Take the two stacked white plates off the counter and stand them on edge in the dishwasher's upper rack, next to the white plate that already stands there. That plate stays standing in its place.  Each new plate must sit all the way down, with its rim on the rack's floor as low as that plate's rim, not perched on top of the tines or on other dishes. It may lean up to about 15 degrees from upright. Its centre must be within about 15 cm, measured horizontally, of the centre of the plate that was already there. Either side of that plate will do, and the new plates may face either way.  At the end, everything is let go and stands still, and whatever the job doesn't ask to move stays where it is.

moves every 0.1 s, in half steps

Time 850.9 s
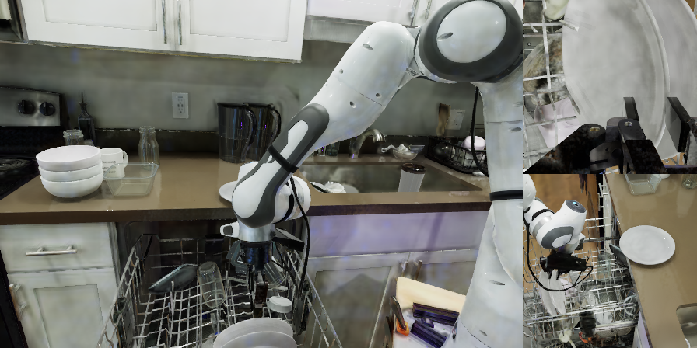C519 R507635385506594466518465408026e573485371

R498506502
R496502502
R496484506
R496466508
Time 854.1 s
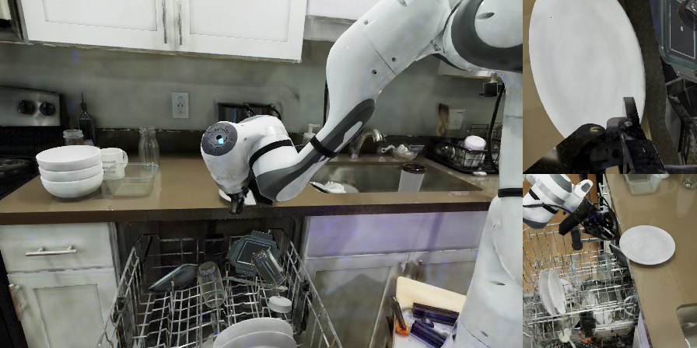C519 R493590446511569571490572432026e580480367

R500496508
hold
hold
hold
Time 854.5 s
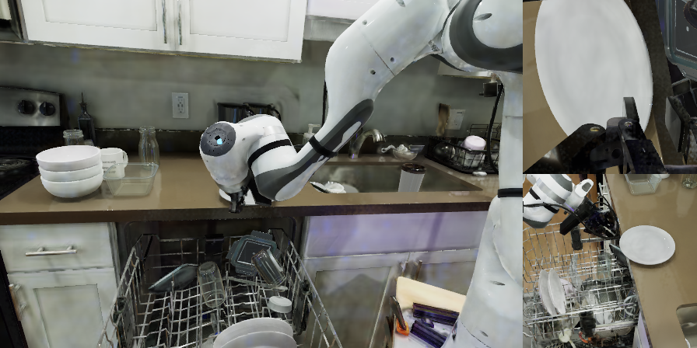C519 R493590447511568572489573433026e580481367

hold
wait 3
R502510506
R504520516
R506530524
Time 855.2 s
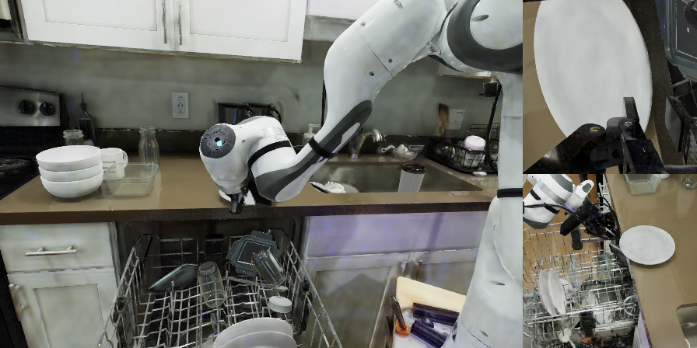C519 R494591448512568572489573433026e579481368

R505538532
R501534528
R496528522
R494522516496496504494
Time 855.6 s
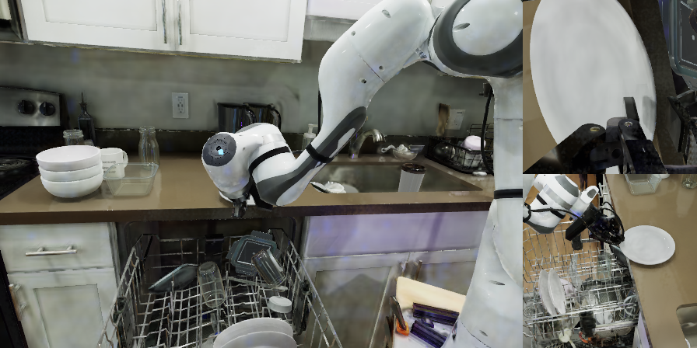C519 R495595452513567573490574434026e577483370

R492516512496496504494
R492512510496496504492
R494510508
R494508506
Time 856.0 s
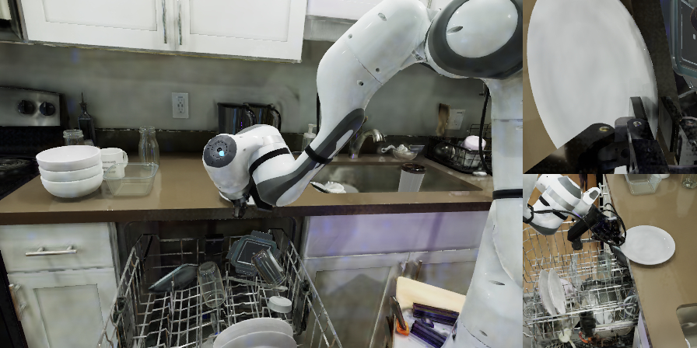C519 R495597453513568573490574433017e577483371

R494508504
R494506502
R494506502
R496504502498498502483
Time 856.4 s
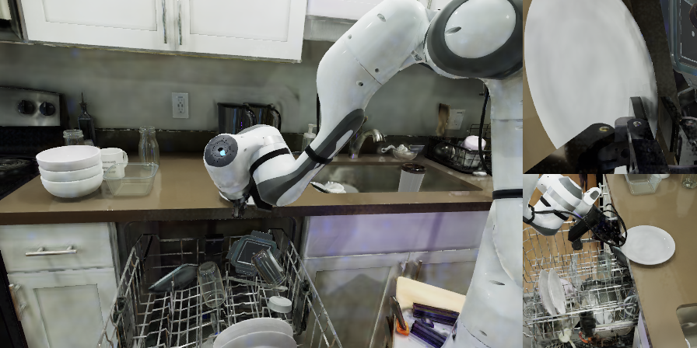C519 R494597453512568572490573433016e577483371

R498504500498498502483
R500502500500498500486
R500502498500500500492
R500502496500500500492
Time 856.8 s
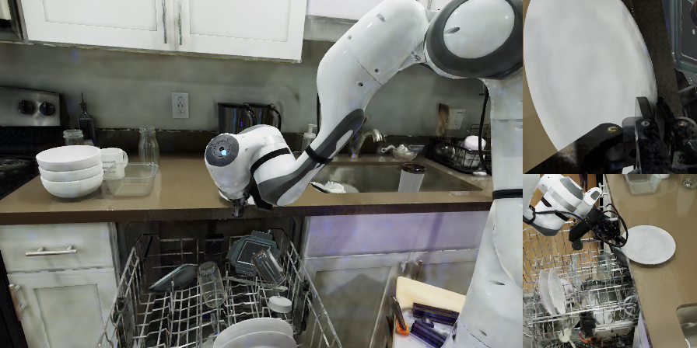C519 R494597454511568572489573433008e577483371

R500502496500500500492
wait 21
R502496500
R502492502
R504480504
R504466508
R504444510
R506424514
R506394516
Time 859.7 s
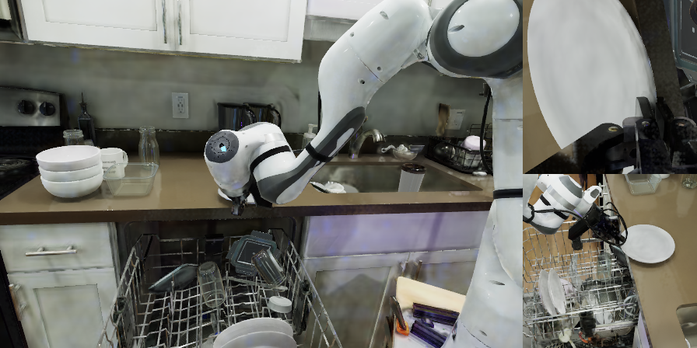C519 R494595453511569572489572432007e578482370

R508374518
R510352508500500498493
R512338496498500498494
R517332466490498498495
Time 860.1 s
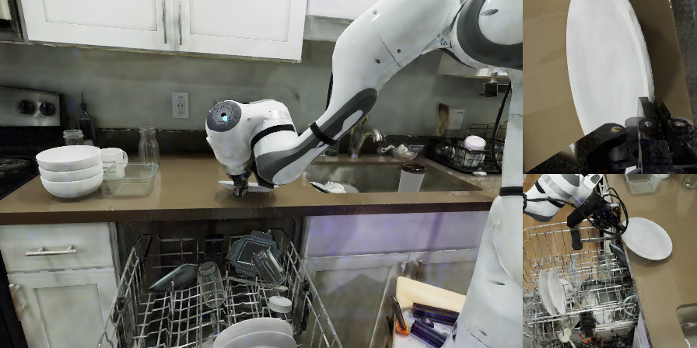C519 R494581453510571570490570430005e585479366

R519326440484496498495
R524342404470490497495
R530360377458486499495
R535398367448484499495
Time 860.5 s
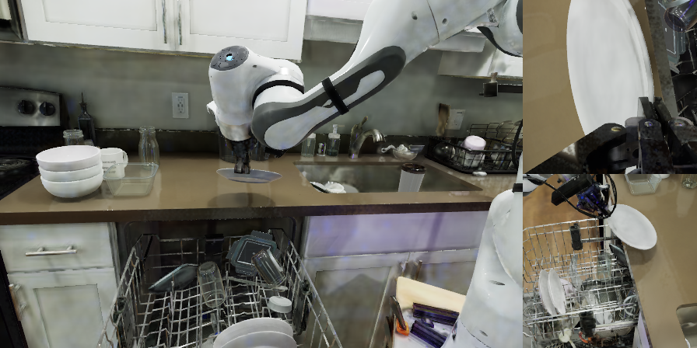C519 R495564438508583556492556418005e595474359

R539432369442482499495
R540466379440480499495
R536490391438478499495
R532510403436478501495
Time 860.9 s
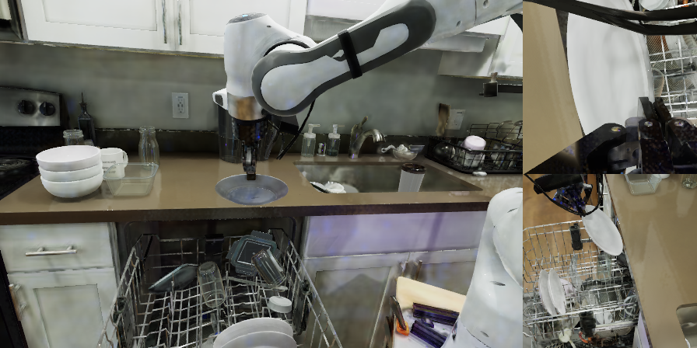C519 R499563418506596526500526404005e603473354

R530524411436478501495
R526544416436480503495
R522560420436480503495
R513592430438480503495
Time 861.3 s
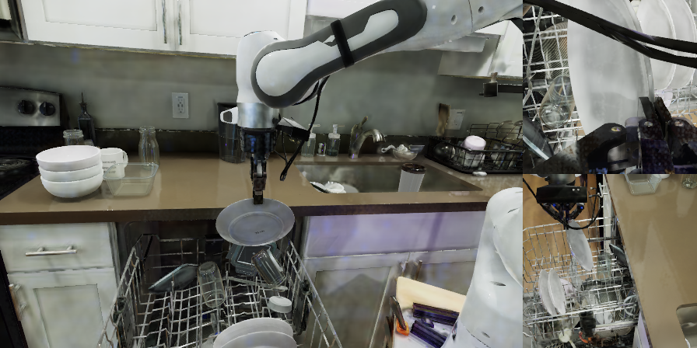C519 R504574404506600493508493401005e602473356

R507616440442482503495
R501628458456486503495
R492630476468488505495
R484610492482492506495
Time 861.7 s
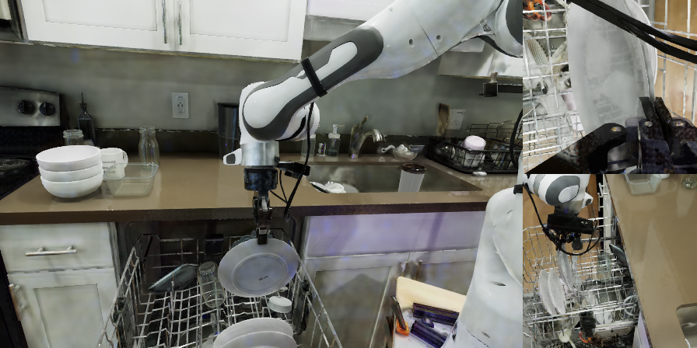C519 R507596396509595470514469406004e593475361

R480588502490494508495
R480552508496496508495
R478524510500498508495
R480498510500498510495
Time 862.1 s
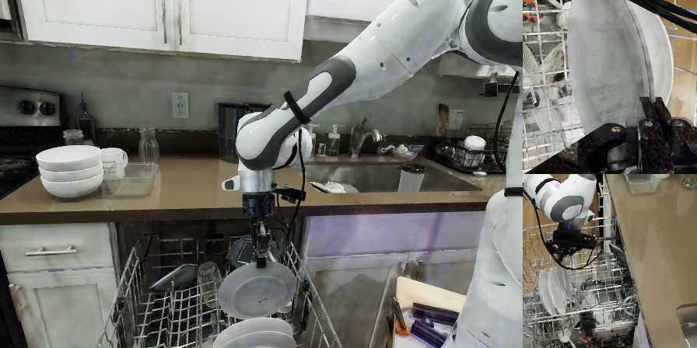C519 R507609395510594467515466407004e585478365

R478482508500500510495
R480474508500500510495
R482472508500500508495
R482472510500498508495
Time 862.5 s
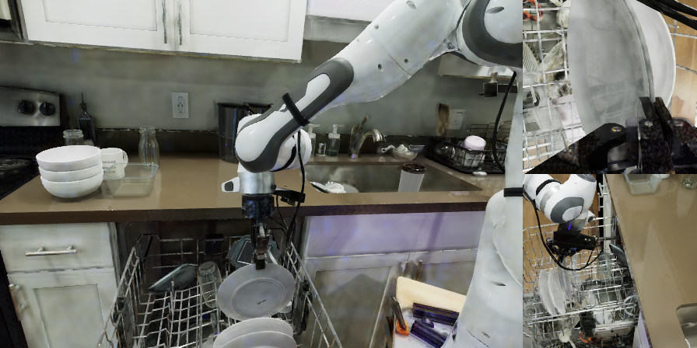C519 R507610395509594467515466407004e585478366

R482472510500498508495
R484474510502498508495
R488476508502500506495
R494482504
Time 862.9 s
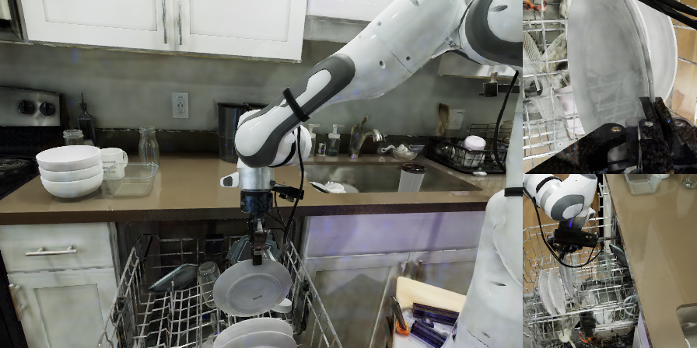C519 R505607396506594468517467407004e586478365

R498490500
hold
R504504496
R504506496
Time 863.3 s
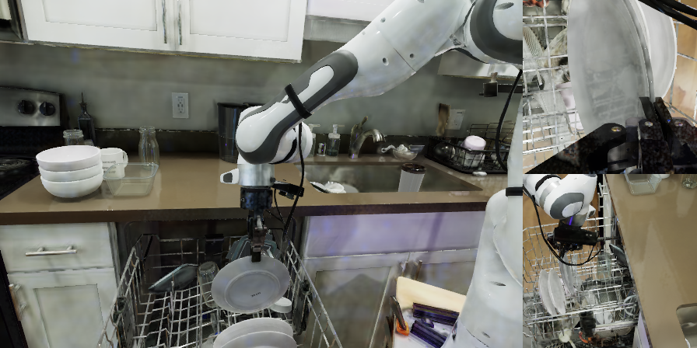C519 R504606397505595468517468407004e587478365

R506506498
R506506498
R506506498
R504504498
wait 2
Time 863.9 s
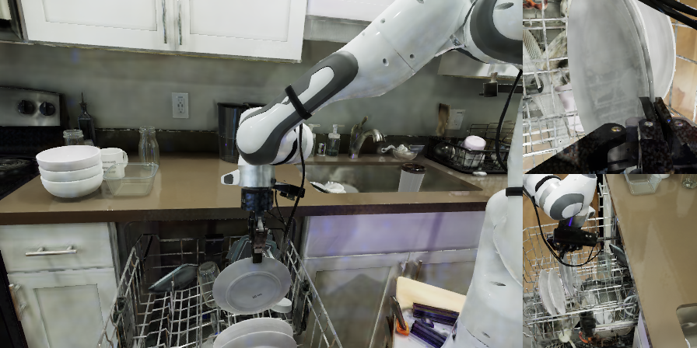C519 R505606396506595468517467407004e586478365

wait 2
R500512494498500500495
R502524488
R502554486494500500495
R500580490
R496602498
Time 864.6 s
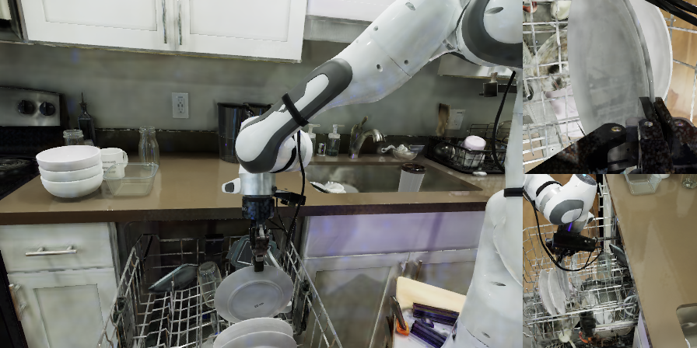C519 R506612394507593465516464408004e584479366

R492614506
R490614508
R488606508
R488588506
